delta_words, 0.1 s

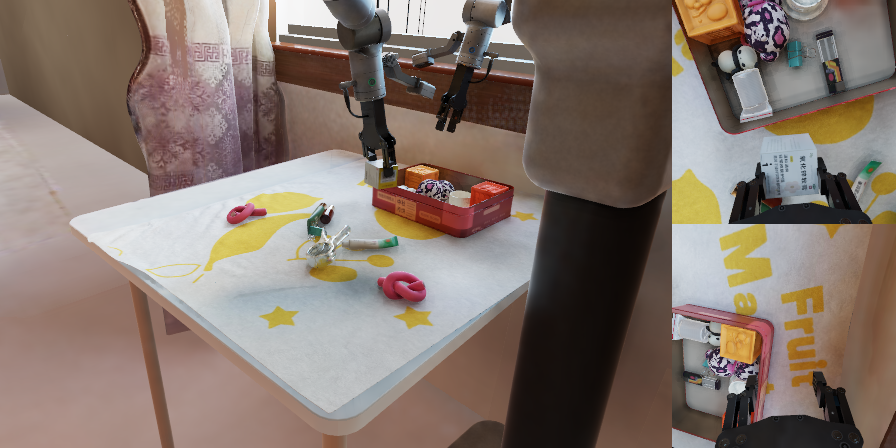R 257 241 1134, -26 96 -9, 59 23 77, 56. L 86 276 921, 16 98 8, 49 -1 -87, 47. Camera 384, 0 40 92, 100 0 0

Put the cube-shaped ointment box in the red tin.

R right 0 open 1 L right 26 up 1 away 10 ccw 4 close 10
